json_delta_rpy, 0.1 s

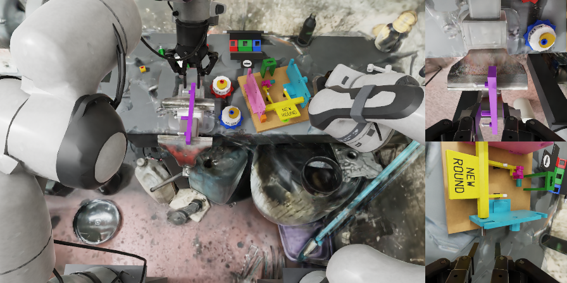R 579 -341 126, 53 13 -84, 81 23 54, 24. L 540 57 231, -48 2 -88, -5 -100 0, 32. Camera 72 -2 922, 39 0 -92, 2 -100 1

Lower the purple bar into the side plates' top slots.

{"right": {"grip": 0.28}, "left": {"grip": 0.36}}
